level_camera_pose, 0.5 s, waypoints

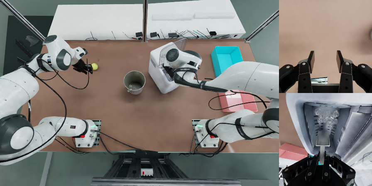R 324 781 479, 45 84 30, -52 -3 86, 19. L -416 793 442, 12 99 0, 99 -12 0, 45. Camera 1066, -1 95 32, 100 1 0
R581695370545584530448497586019 L396698361512599500599488500045

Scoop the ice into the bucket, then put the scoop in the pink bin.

R581702369528594519454496589000 L396698361512599500599488500044
